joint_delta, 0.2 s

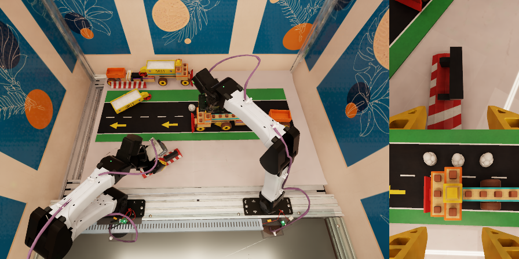R joints 40 106 110 -70 17 34, 360 -72 225, 48 2 -88, 3 -100 0, 46. L joints -28 48 25 -26 21 23, 185 140 94, 37 -61 -71, -85 -52 0, 50. Camera -166 -1 943, 50 -1 -87, -1 -100 0

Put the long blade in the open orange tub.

R500503501503500500501 L501501495502499498499
